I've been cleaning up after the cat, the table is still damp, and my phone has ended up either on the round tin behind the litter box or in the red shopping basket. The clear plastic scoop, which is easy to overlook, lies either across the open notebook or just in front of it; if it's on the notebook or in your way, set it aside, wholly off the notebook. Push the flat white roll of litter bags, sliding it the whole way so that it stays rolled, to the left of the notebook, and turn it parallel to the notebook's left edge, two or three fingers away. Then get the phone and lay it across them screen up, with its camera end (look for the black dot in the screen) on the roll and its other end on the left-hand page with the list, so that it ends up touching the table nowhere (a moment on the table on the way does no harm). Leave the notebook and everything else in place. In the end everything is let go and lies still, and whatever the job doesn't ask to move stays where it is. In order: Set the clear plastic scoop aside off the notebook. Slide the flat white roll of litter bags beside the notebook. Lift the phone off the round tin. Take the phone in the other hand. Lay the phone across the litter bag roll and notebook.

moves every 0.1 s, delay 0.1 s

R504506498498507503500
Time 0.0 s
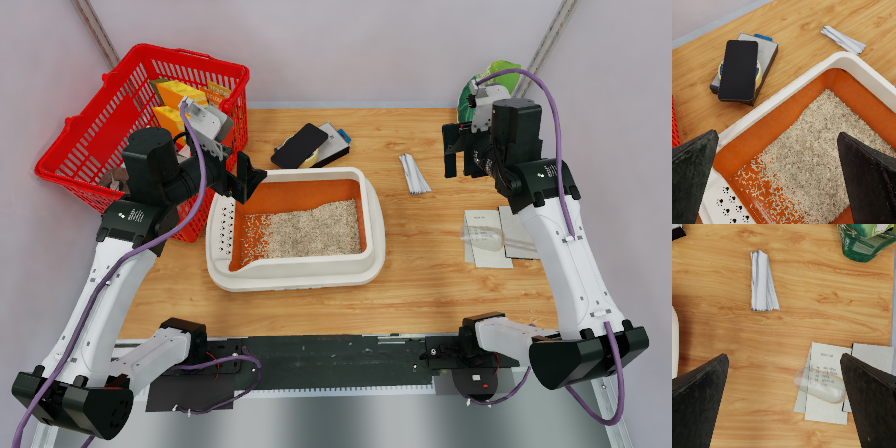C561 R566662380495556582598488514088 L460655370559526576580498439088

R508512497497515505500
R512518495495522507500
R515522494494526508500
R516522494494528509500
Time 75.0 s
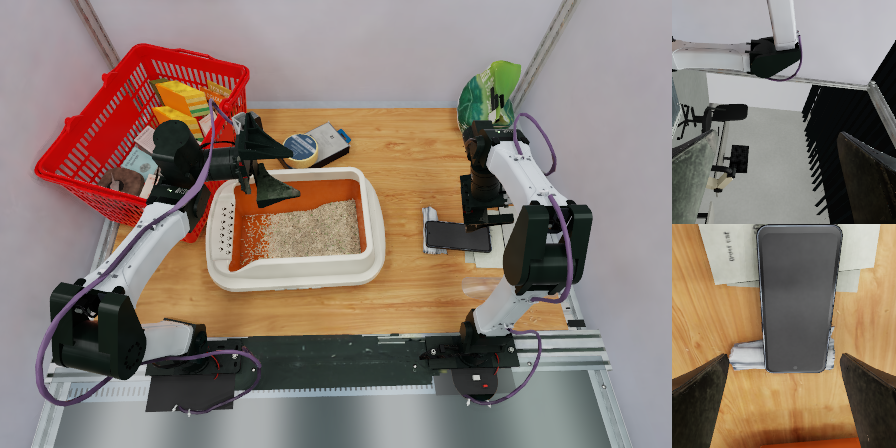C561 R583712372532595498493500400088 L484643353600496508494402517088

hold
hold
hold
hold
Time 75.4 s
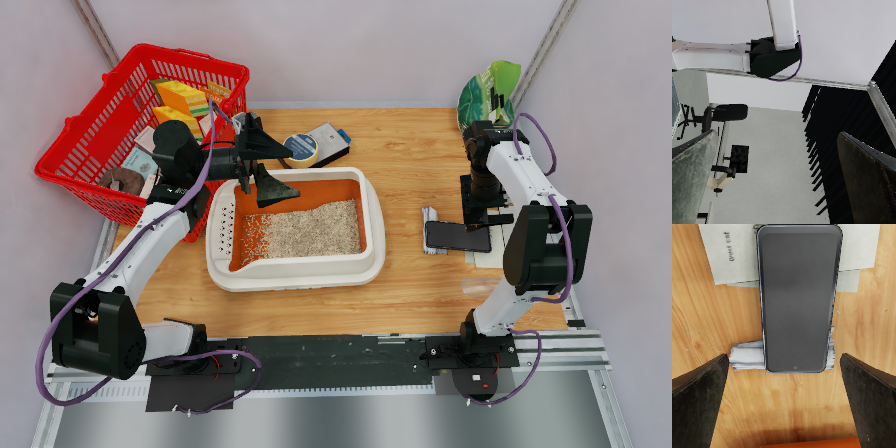C561 R583712372532595498493500400088 L484643353600496508494402517088

done
